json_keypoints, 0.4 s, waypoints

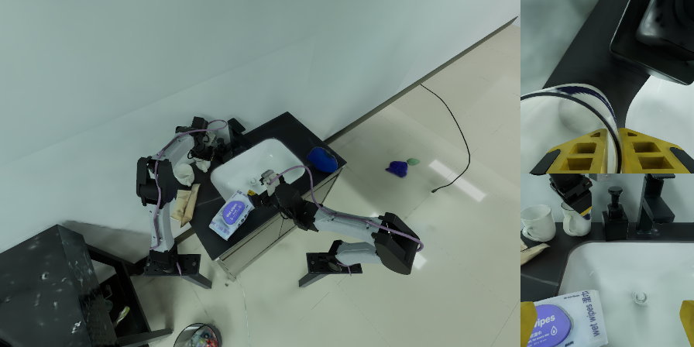R 255 -32 188, 74 57 -36, 61 -79 1, 94. L 467 219 87, 29 -8 -95, -29 -96 -1, 7. Camera -166 -16 943, 53 -1 -85, -1 -100 1
{"right": {"points": [166.5, -100.5, 230.7, 220.0, 13.2, 187.3, 290.2, -77.2, 188.0]}, "left": {"points": [432.8, 228.2, 201.9, 463.5, 206.2, 87.2, 471.4, 231.8, 87.6]}}

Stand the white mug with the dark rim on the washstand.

{"right": {"points": [166.6, -100.6, 230.7, 219.9, 13.1, 187.3, 290.3, -77.1, 188.0]}, "left": {"points": [418.5, 238.7, 317.1, 450.7, 219.1, 202.8, 456.6, 238.3, 202.9]}}
